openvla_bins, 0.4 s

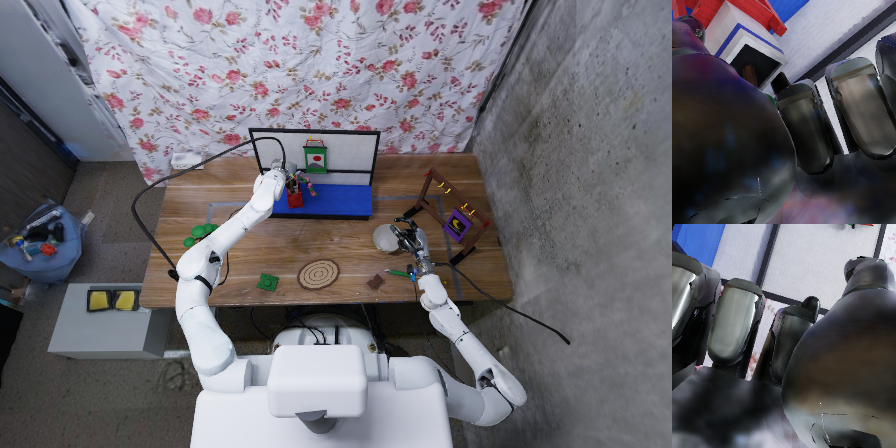R 210 0 1288, -81 -59 2, -41 53 -74, 31, tips 1 -150 239, 2 -190 240, 9 -149 145, 31 -152 139, 49 -153 126. L -178 -153 1425, -2 48 88, -15 -87 47, 61, tips -38 138 229, -39 212 227, -17 158 128, 3 162 122, 21 171 111. Camera 1379, 1 -48 -88

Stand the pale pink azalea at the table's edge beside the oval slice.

128 128 128 128 128 128 91 128 128 128 128 128 128 128 128 128 128 128 128 128 128 128 128 128 128 127 128 127 60 132 137 126 132 117 127 128 128 128 128 128 128 128 128 128
